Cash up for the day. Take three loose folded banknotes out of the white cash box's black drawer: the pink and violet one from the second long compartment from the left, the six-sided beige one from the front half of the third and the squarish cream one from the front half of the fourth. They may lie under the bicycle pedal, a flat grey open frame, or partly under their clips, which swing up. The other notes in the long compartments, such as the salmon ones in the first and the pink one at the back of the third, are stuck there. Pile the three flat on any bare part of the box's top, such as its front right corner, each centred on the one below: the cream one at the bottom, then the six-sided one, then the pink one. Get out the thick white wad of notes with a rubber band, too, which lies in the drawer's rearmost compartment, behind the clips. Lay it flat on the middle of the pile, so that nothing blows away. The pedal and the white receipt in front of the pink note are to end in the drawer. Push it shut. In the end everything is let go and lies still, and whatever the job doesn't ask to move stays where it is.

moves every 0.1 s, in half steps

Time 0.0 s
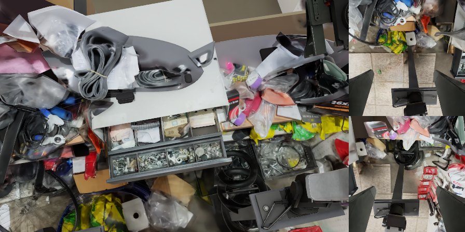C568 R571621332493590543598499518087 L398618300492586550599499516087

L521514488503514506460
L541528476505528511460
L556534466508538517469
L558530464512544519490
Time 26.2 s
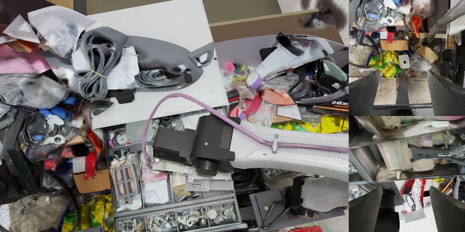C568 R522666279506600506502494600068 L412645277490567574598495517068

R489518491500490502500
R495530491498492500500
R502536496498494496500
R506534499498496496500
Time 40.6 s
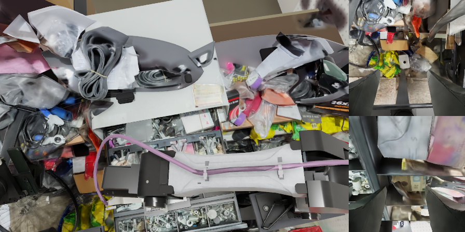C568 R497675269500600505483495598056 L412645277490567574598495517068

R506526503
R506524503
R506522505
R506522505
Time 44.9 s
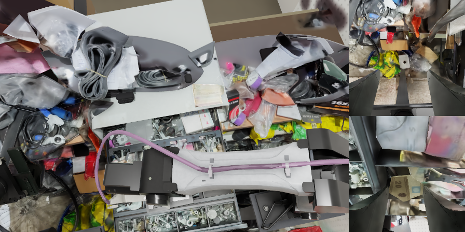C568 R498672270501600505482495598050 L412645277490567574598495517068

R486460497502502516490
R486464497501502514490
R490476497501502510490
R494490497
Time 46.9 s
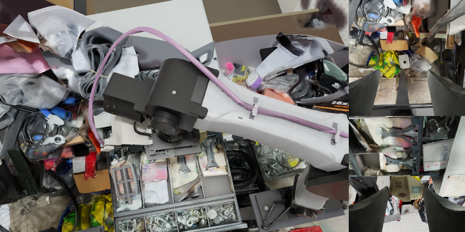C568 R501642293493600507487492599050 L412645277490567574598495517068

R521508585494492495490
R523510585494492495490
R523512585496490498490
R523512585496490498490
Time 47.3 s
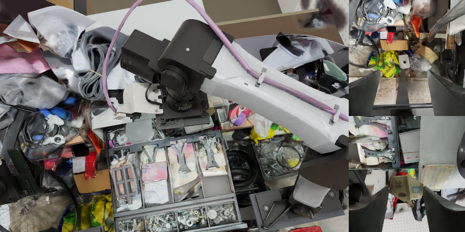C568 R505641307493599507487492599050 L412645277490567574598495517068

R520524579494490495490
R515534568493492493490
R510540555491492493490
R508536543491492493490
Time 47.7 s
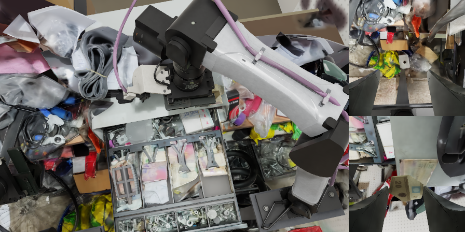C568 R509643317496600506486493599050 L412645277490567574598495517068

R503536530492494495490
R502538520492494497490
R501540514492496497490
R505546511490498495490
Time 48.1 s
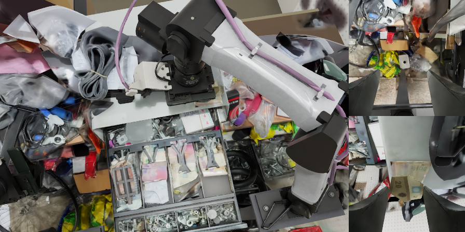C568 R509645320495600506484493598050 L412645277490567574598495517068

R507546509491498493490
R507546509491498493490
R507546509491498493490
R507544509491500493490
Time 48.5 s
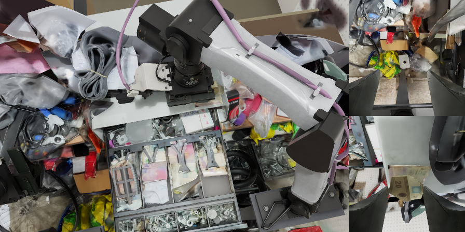C568 R509648321496600505483494598050 L412645277490567574598495517068

R507538507491500493490
R506536505490500495490
R506534505490498495490
R506534505490498495490
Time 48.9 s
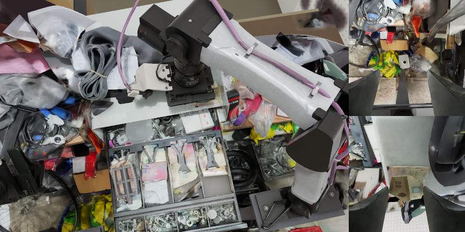C568 R509649321496600505483495598050 L412645277490567574598495517068

R506532505492500495490
R504526502492500495490
R502516500
R500506500
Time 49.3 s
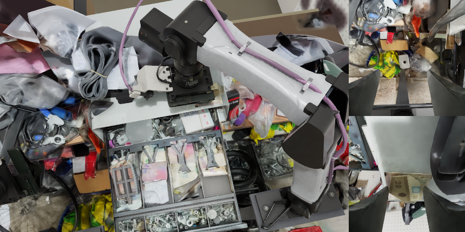C568 R509652322498600502483498599050 L412645277490567574598495517068

hold
hold
hold
R502500500500500500514
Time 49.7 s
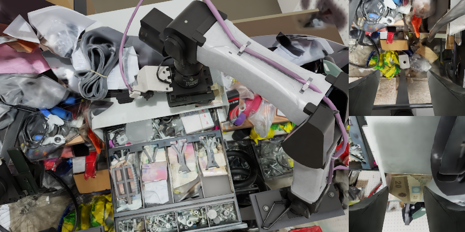C568 R509652322498600501483499599050 L412645277490567574598495517068

R502500500500500500512
R502500500500500500508
hold
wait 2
R495476491
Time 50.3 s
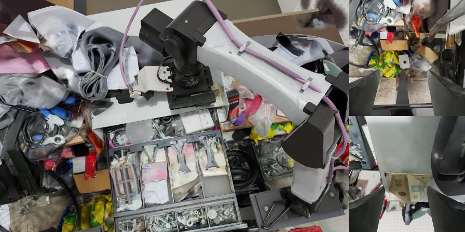C568 R510652321499600501483499599061 L412645277490567574598495517068

R492454485504500502500
R469450467508500505500
R453458449511502507500
R459472449510502505500
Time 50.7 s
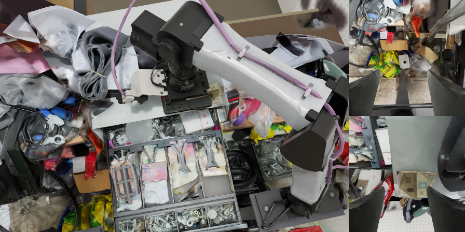C568 R506648316498600501481498598061 L412645277490567574598495517068

R461478448510506503500
R462480444512510501500
R455482435512508501500
R453484433514508501500
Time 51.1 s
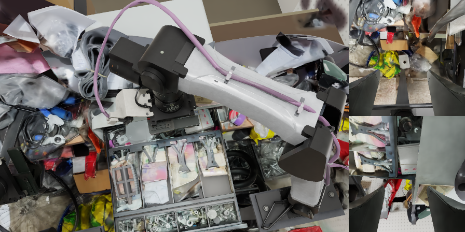C568 R499648305498600503481497598061 L412645277490567574598495517068

R453486435514510501500
R452490437514512501500
R452500437514512501500
R454508437514512501500
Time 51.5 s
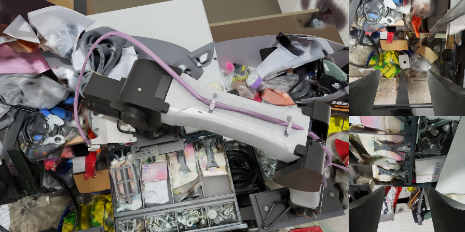C568 R492649293499600506481494598061 L412645277490567574598495517068

R461510448512510503500
R466528458512510503500
R472544465510510503500
R483556466508508499500
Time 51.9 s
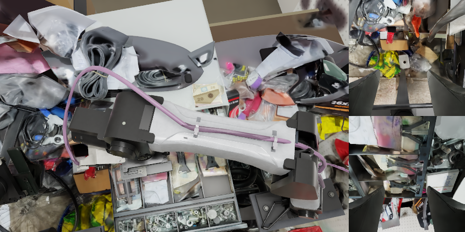C568 R486655286497600509484491598061 L412645277490567574598495517068

R492536477506506499500
R494528483506506499500
R491526487508504501500
R492530485508504499500
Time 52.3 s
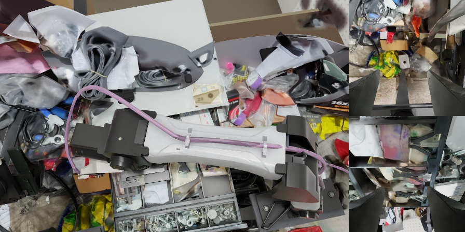C568 R485661283498600509485491598061 L412645277490567574598495517068

R495528485506502499500
R493522487506502499500
R495520489506502499500
R493516489506502501500
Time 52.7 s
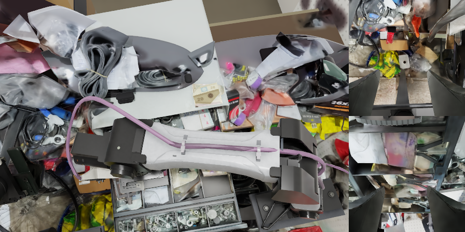C568 R484665281498600509485491598061 L412645277490567574598495517068

R495518491506502499500
R495518491506502499500
R495516491506502499500
R497510494506502499500
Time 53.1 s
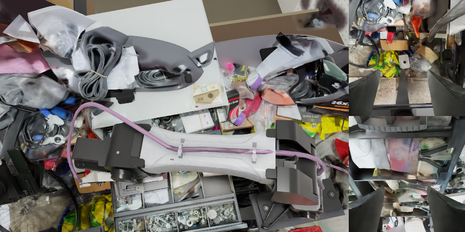C568 R484667280498600509485491598061 L412645277490567574598495517068

R496506496506502501500
R496504498508502501500
R498502498506502501500
R498498498506502501500
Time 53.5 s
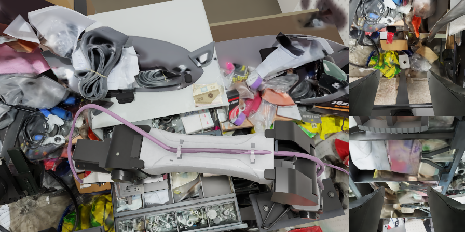C568 R484668280499600509486491599061 L412645277490567574598495517068

R496498498506500501500
R496498500506500501500
hold
hold
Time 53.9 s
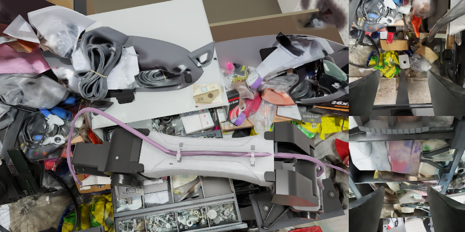C568 R484668279499599511486488598061 L412645277490567574598495517068

hold
hold
hold
hold
R494508497
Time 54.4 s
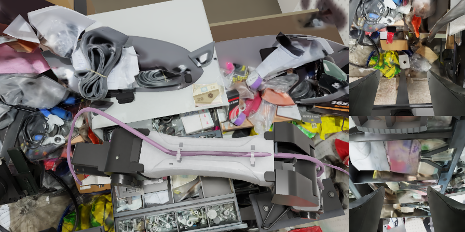C568 R484668280498599512486488598061 L412645277490567574598495517068

R490518495
R494528495
R500534496
R508534499
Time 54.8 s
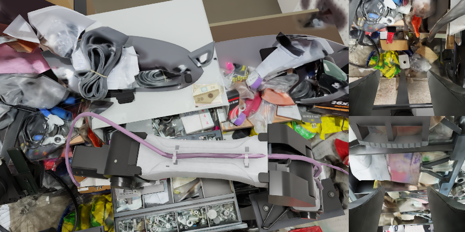C568 R481671279496599512486487598061 L412645277490567574598495517068

R510530499
R510526499
R510524499
R510524499
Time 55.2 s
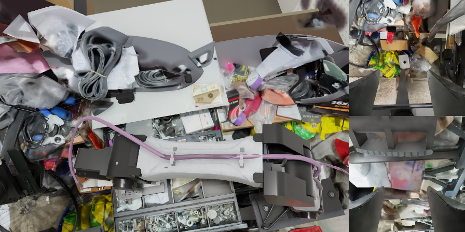C568 R482675279497599512486487598061 L412645277490567574598495517068

R510524501
R510520501
R510514501
R510510501
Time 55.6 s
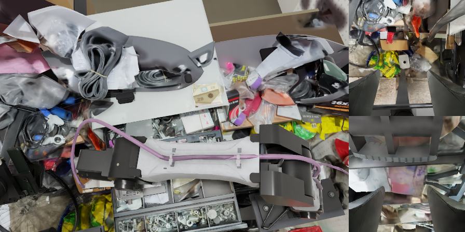C568 R482677279497599512486487598061 L412645277490567574598495517068

R508508501
R508506501
R506504501
R504504500
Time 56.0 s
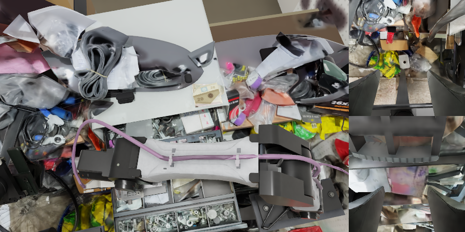C568 R482677279498599512486488598061 L412645277490567574598495517068

R504502500
hold
hold
R502504502
R502506504
R502506502
R502506500
R500504500
R502504500
R500504500
R502504500
R500504500
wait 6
R502504500498500500478
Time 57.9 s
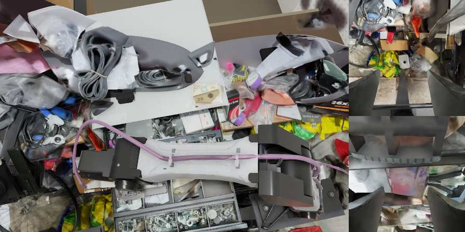C568 R483678279498599511485489598057 L412645277490567574598495517068

R502504500498500500478
R499502506502500500487
R499500508504500500490
R501500508504500500490
R499500508504500500490
R501500508
R499500508
R499500508
R499500508
R499500508
R501500508
R501500508
R499500508
R501500508
R501500508
R501500508
R499500508
R501500508
R499492508504500502490
R499484508504500504490
R499472508505500507490
R499462506505500509490
R497448506505500511490
R497432506505500513490
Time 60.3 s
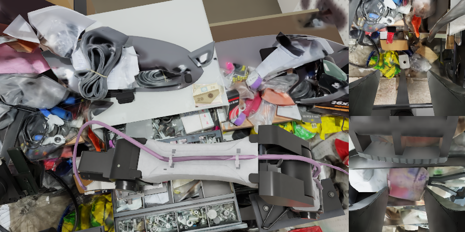C568 R483678278498600510485490598050 L412645277490567574598495517068

R493414505506500515490
R488396503506500519490
R485402505506500521490
R485418506506502521490
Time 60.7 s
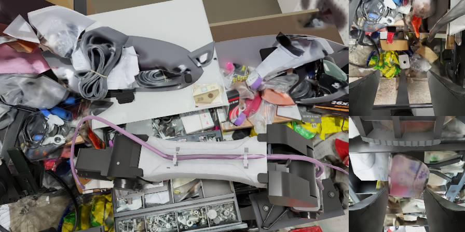C568 R484672278498599510485490598049 L412645277490567574598495517068

R485434506506502519490
R487444507504502517490
R487444505504502517490
R487444505504502517490
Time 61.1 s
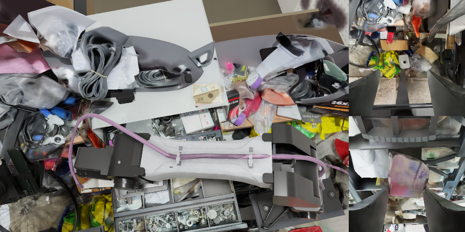C568 R483670278496599511485488598049 L412645277490567574598495517068

R489452505503502514490
R494470503503502510490
R498490500
hold
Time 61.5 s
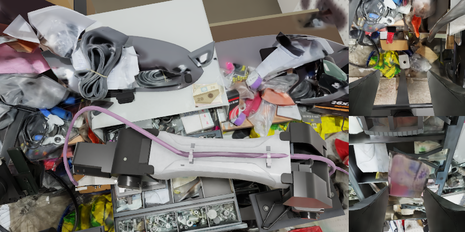C568 R482664279490599513486486598049 L412645277490567574598495517068

hold
hold
hold
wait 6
R517466510
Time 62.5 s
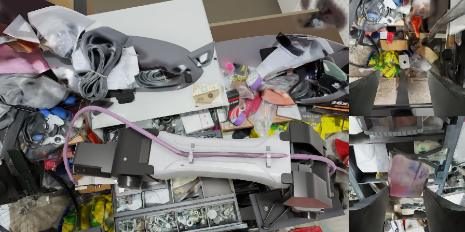C568 R482664279490599513487486598049 L412645277490567574598495517068

R532426519
R535396528
R532380538501498510490
R535400550499496510490
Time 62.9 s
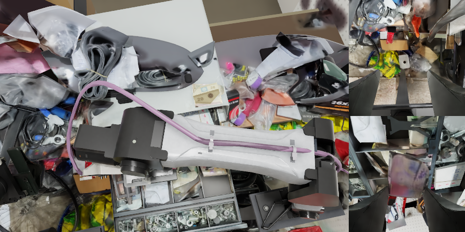C568 R490649282494599513488487598049 L412645277490567574598495517068

R536428558497492508490
R531458550496492504490
R531474553492488501490
R534482558490488503490
